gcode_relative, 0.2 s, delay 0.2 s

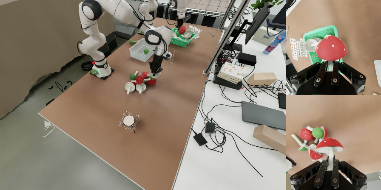R 570 -495 211, -10 -33 -94, 93 -38 3, 19. L 506 374 222, 4 27 -96, -37 -89 -26, 20. Camera 851 -1144 874, -31 51 -80, 87 48 -2

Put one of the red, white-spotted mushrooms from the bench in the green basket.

T1 G91 G1 X-1.0 Y0.4 Z1.2 A0.0 B0.0 C0.0 S0.2
T2 G91 G1 X13.1 Y14.5 Z-15.3 A0.9 B-1.1 C3.8 S0.0
